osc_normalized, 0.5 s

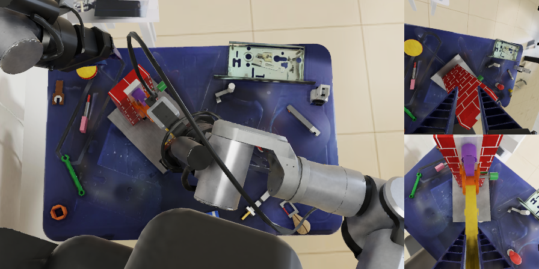R 297 92 192, 23 42 -88, 88 -48 0, 18. L 399 260 237, 30 -32 -90, 40 -81 42, 34. Camera 138 -1 1166, 18 5 -98, 28 -96 0

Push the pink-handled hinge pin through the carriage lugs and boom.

[0.039, 0.064, -0.024, 0.000, 0.000, 0.000, 1.00, 0.000, 0.000, 0.000, 0.000, 0.000, 0.000, 0.33]
